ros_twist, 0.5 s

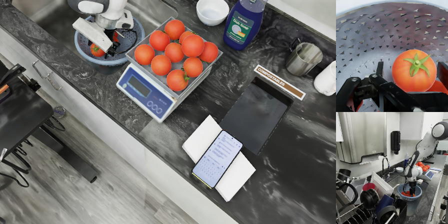R 470 -149 -115, -25 25 -94, -10 96 28, 77. Camera 135 -717 672, 35 22 -91, 63 -78 6

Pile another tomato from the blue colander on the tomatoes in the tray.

twist: {linear: {x: 0.000, y: 0.000, z: 0.001}, angular: {x: -0.01, y: -0.01, z: 0.00}}
gripper: {position: 0.034}
